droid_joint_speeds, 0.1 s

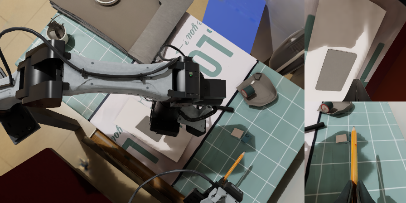R joints 24 80 24 24 10 1, 341 -186 80, 83 19 -53, 27 -96 7, 7. L joints -36 135 117 -82 25 11, 297 6 61, -38 -24 -89, -61 -66 44, 0. Camera 253 -23 822, 9 13 -99, 81 -59 0

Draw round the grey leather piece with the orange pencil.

[0.45, -0.41, -0.01, -0.51, 0.38, -0.43, 1.00, 0.00, 0.00, 0.00, 0.00, 0.00, 0.00, 1.00]
